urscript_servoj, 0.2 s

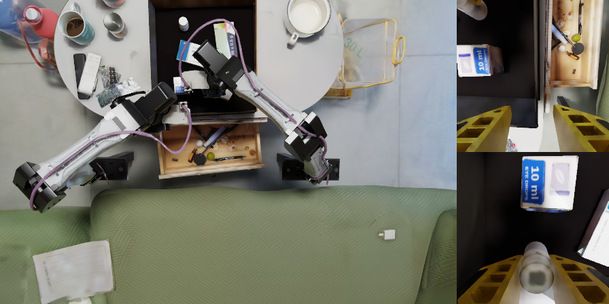R joints 48 126 108 -60 -16 -47, 283 4 81, -7 33 -94, 99 13 -3, 27. L joints -50 88 70 -59 6 35, 189 127 132, 7 -24 -97, -100 -7 -5, 41. Camera 151 2 1101, -8 -7 -99, 1 -100 7
servoj([0.8434, 2.2015, 1.8829, -1.0454, -0.2763, -0.8290]) # right
rq_move(183) # right
servoj([-0.8783, 1.5349, 1.2263, -1.0331, 0.1040, 0.6118]) # left
rq_move(143) # left

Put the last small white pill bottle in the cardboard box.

servoj([0.8474, 2.2365, 1.8546, -0.9685, -0.2489, -0.8180]) # right
rq_move(196) # right
rq_move(147) # left
